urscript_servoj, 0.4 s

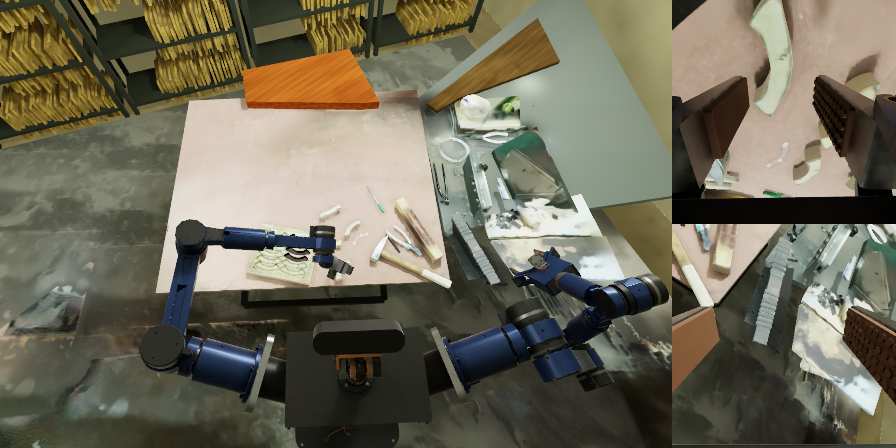R joints 89 -64 -147 89 140 -21, 244 -505 348, 59 -1 -81, 49 -80 36, 74. L joints -1 78 -86 108 -63 -66, 364 9 53, 29 -18 -94, 49 87 -1, 43. Camera -123 43 1332, 46 -1 -89, -4 -100 0
servoj([1.5481, -1.1216, -2.5684, 1.5468, 2.4419, -0.3663]) # right
rq_move(3) # right
servoj([-0.0161, 1.3696, -1.4986, 1.8821, -1.1043, -1.1591]) # left
rq_move(111) # left

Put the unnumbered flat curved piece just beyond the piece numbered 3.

servoj([0.0271, 1.3776, -1.4809, 1.9157, -1.0877, -1.1485]) # left
rq_move(105) # left
